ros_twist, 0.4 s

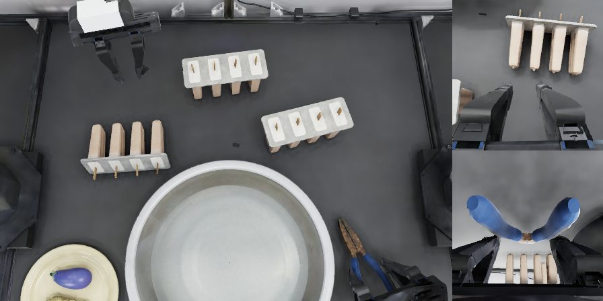R -138 -241 55, 54 21 -81, -31 95 4, 57. L 205 182 143, -61 -13 -78, -19 98 -1, 27. Camera -149 3 795, 30 1 -95, 0 -100 -1

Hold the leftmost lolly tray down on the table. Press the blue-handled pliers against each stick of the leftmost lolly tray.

right_twist: {linear: {x: 0.000, y: 0.001, z: -0.037}, angular: {x: 0.00, y: -0.01, z: 0.00}}
right_gripper: {position: 0.018}
left_twist: {linear: {x: 0.049, y: -0.099, z: 0.034}, angular: {x: 0.11, y: -0.44, z: -0.09}}
left_gripper: {position: 0.027}
